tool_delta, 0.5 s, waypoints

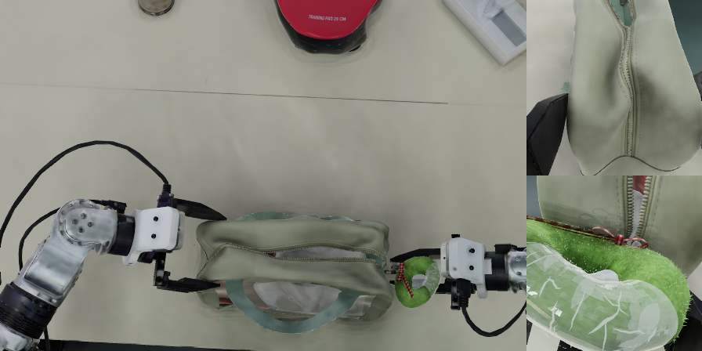R 177 853 141, -92 38 6, 7 1 100, 23. L -60 812 160, 90 43 -8, -9 0 -100, 79. Camera 953, 0 95 31, 100 0 0

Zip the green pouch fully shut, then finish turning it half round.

R481490448474506510533 L500502502499500499459
